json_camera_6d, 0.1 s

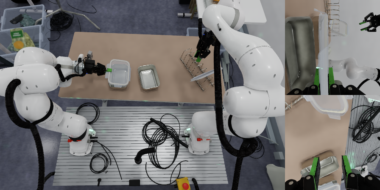R 333 -225 986, -22 65 72, 2 75 -67, 40. L -224 -165 1119, 98 9 18, 21 -38 -90, 14. Camera 1080, 1 -39 -92
{"right": {"position": [0.333, -0.225, 0.986], "rotation": [0.974, 0.133, 0.183, 0.023, 0.745, -0.666], "gripper": 0.040}, "left": {"position": [-0.224, -0.165, 1.119], "rotation": [0.014, -0.921, 0.388, 0.206, -0.377, -0.903], "gripper": 0.014}}

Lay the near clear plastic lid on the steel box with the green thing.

{"right": {"position": [0.358, -0.207, 0.985], "rotation": [0.986, 0.006, 0.164, 0.088, 0.824, -0.559], "gripper": 0.040}, "left": {"position": [-0.225, -0.163, 1.116], "rotation": [0.018, -0.920, 0.391, 0.203, -0.379, -0.903], "gripper": 0.000}}
